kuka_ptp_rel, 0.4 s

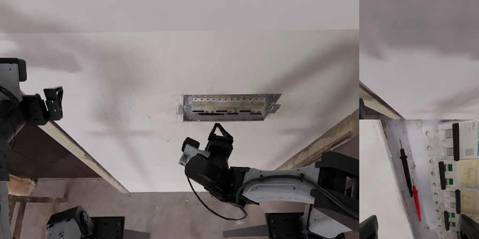R joints 68 98 36 12 60 -35, 260 -65 69, 92 -4 -38, 37 -17 91, 69. L joints 18 52 66 -48 15 11, 278 355 309, 84 0 -54, 0 -100 -1, 98. Camera -23 42 790, 42 0 -91, -2 -100 -1

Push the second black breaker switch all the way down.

R: PTP_REL {A1 3.99, A2 -6.28, A3 0.25, A4 -15.00, A5 -1.24, A6 21.02}
R: GRIP(98.0)
